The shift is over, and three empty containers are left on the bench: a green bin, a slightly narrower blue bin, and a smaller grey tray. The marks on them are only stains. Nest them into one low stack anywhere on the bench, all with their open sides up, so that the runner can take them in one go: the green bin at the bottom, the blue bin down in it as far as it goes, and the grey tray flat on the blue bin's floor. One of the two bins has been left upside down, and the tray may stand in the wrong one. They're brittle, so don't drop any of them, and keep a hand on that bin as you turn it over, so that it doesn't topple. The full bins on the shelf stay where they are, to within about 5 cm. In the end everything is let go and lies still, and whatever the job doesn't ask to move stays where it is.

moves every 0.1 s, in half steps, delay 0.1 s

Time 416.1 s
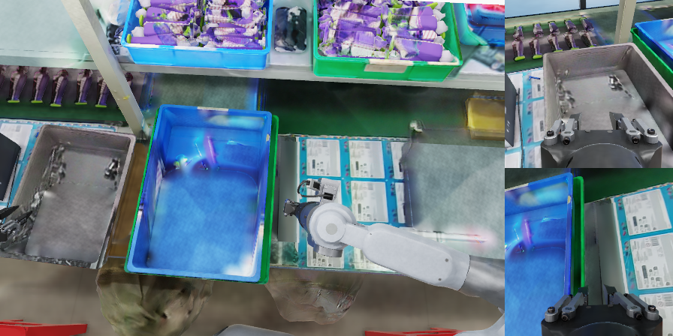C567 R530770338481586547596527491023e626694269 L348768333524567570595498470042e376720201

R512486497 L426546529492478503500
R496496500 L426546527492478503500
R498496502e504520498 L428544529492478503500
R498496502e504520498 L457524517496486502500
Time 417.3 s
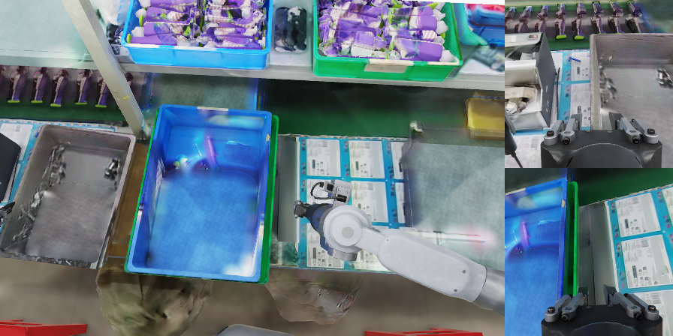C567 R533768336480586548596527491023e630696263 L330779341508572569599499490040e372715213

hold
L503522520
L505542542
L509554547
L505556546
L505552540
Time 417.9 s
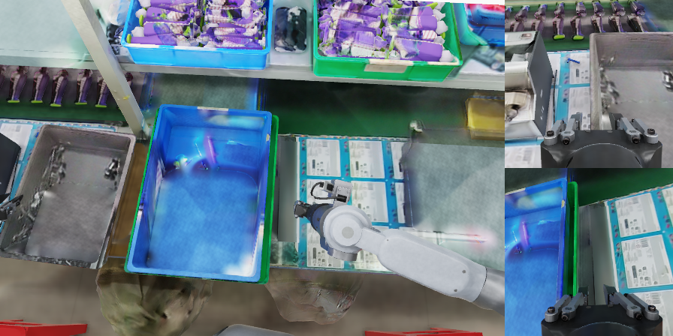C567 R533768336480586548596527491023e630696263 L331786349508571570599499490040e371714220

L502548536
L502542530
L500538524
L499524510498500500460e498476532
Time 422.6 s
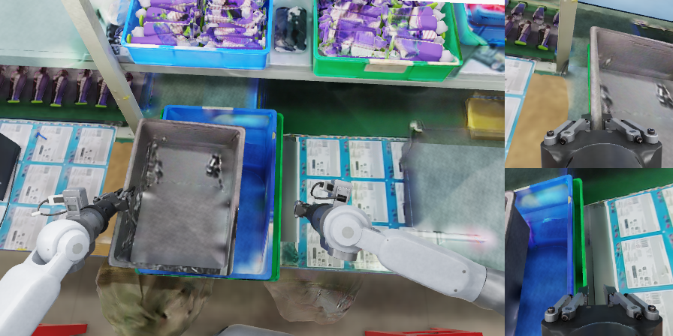C567 R533768336480586548596527491023e630696263 L421765347520572567597478495014e370698214

L574490593
L544486563504500496490
L520484525504500496490
L507484508
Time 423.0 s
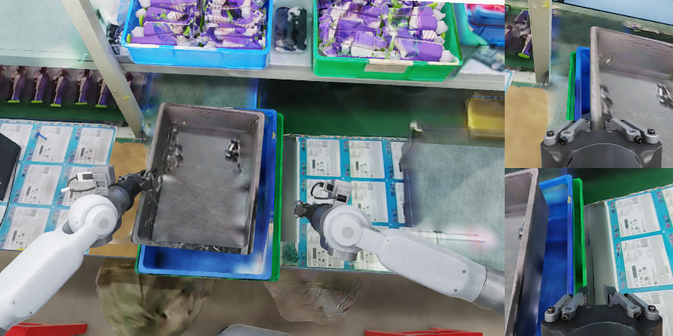C567 R533768336480586548596527491023e630696263 L434766361521571567597477494014e369699235

L511482507504502496490
L511482507504502496490
L511482507506502496490
L506486506
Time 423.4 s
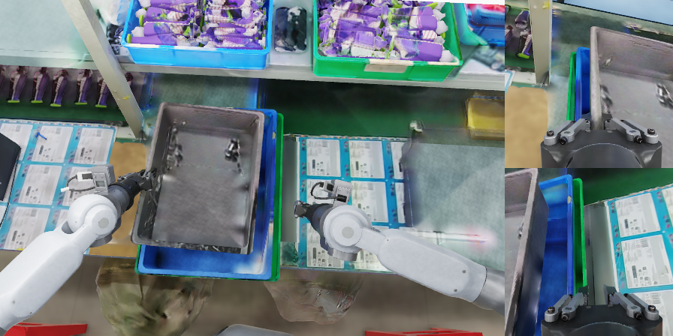C567 R533768336480586548596527491023e630696263 L434765362521571567597477494014e369699235

L504492502
L504494502
L504496502
hold
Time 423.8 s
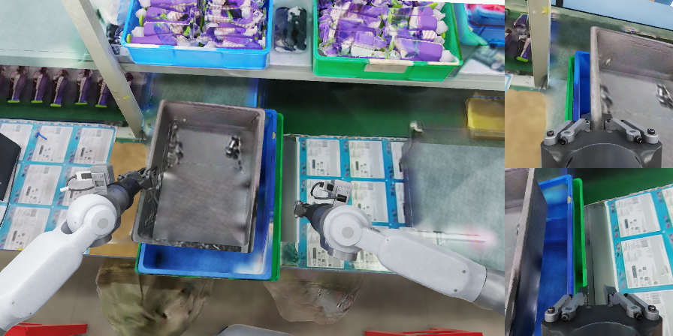C567 R533768336480586548596527491023e630696263 L435764362522570568597476493014e369699235

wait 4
L520512507498498498490
L541524513494496494490
L537552508494498496490
L516568505
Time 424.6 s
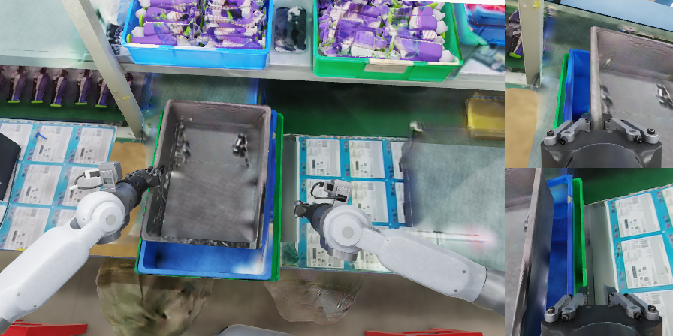C567 R533768336480586548596527491023e630696263 L440766364523570568596473495014e370699240

L500584498
L502586496
L498576494
L496562494
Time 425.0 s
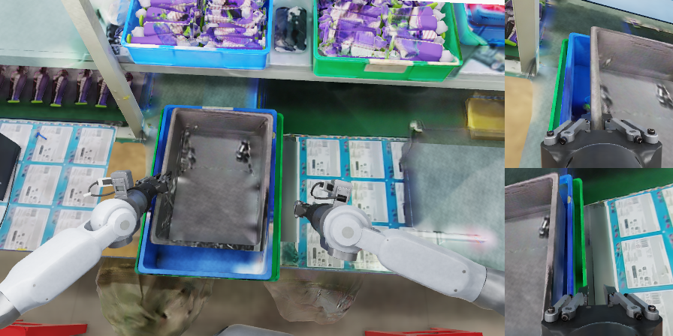C567 R533768336480586548596527491023e630696263 L442779365523570568596473495014e371699246

L498544498
L498536498
L500522498498500500514
L500512496498500500510
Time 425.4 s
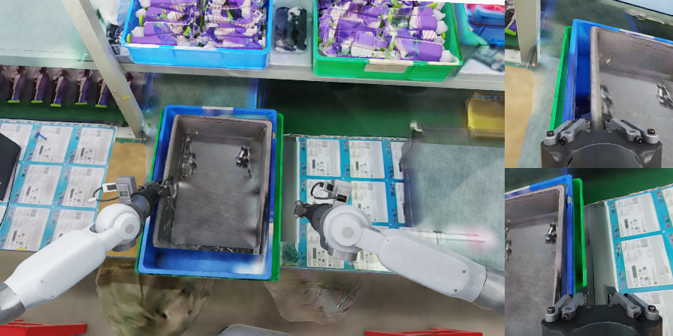C567 R533768336480586548596527491023e630696263 L441788365523570568596473496015e371700249

L498510494498500500508
L496510494
L493512492
L493512492
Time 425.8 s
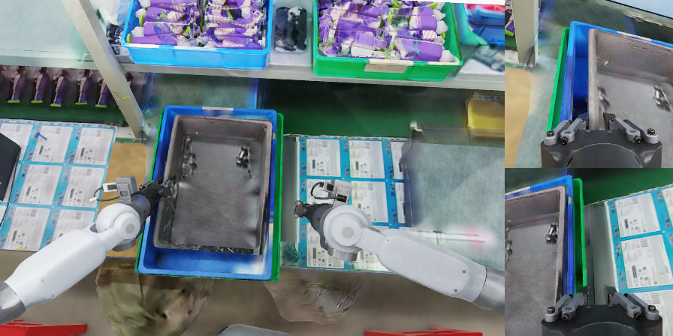C567 R533768336480586548596527491023e630696263 L442788365523570568596472495023e371700249

L494510494
L496508496
L498504498
hold
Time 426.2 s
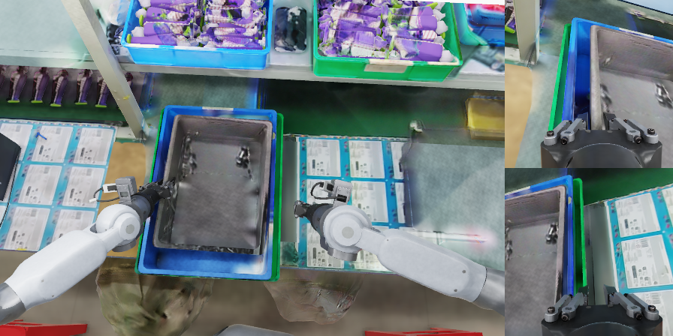C567 R533768336480586548596527491023e630696263 L441789364523571567596473496023e371700249

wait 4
L495480480
L487462463
L485448457
L487448455
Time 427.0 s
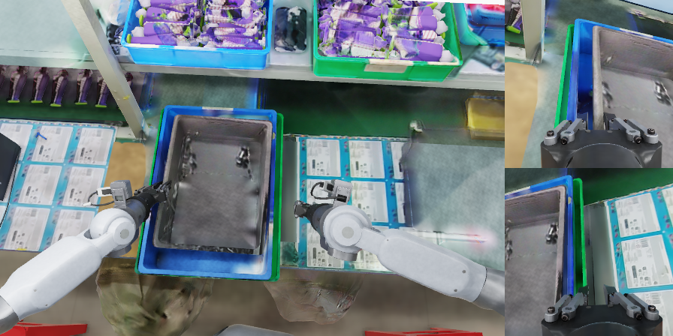C567 R533768336480586548596527491023e630696263 L439785359522571567596473496023e370699242

L481446457
L473446460
L464442464e502516414
L456442467e506520411
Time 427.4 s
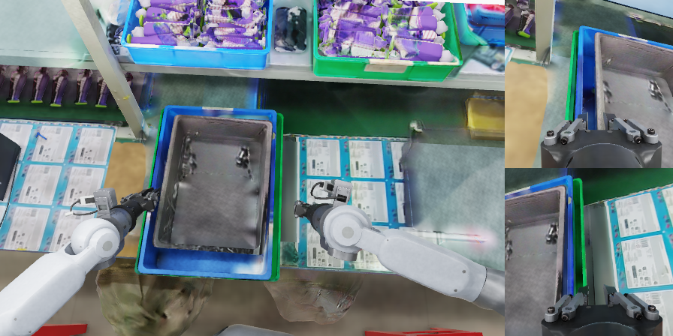C567 R533768336480586548596527491023e630696263 L433775350522571566596474496023e369697226

L444438474
L432438475
L453460489
L482484501
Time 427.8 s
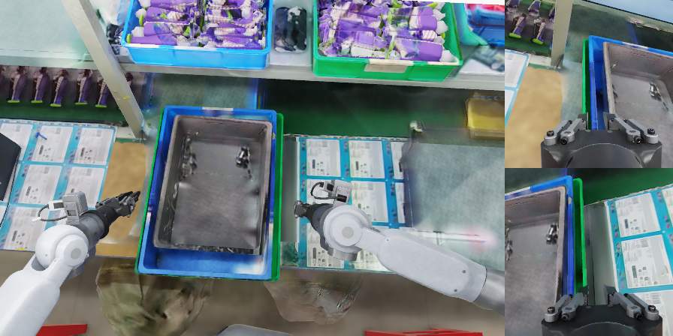C567 R533768336480586548596527491023e630696263 L422764344523571566596473496023e371700210

L502496502
hold
hold
hold
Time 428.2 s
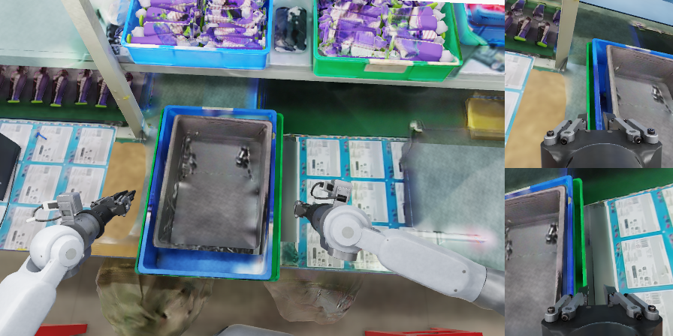C567 R533768336480586548596527491023e630696263 L421763344522571567596473496023e371700209

hold
hold
hold
hold
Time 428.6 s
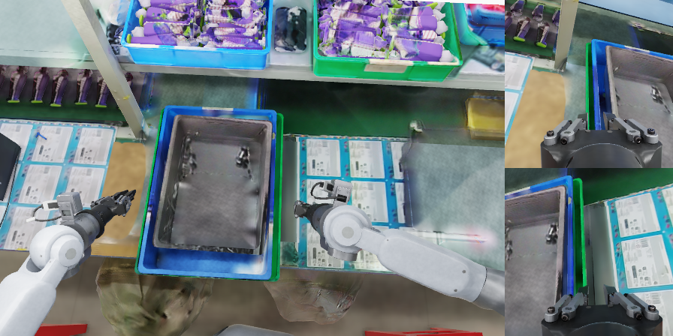C567 R533768336480586548596527491023e630696263 L421763344523571567596473496023e371700209

hold
hold
hold
hold
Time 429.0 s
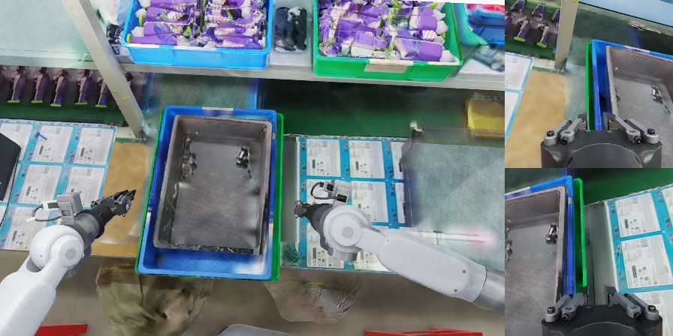C567 R533768336480586548596527491023e630696263 L421763344523571567596473496023e371700209

done
